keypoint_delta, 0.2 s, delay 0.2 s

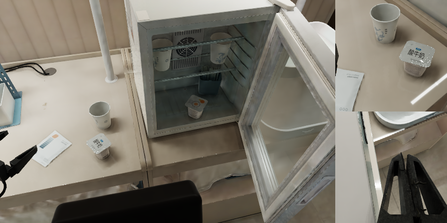R 338 291 345, 13 67 73, 99 0 -17, 0. L -349 471 330, 42 20 89, 91 0 -43, 91. Camera 731, 0 74 67, 100 0 0

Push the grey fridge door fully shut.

R450515485432493498441494514 L500500500504500498496500502
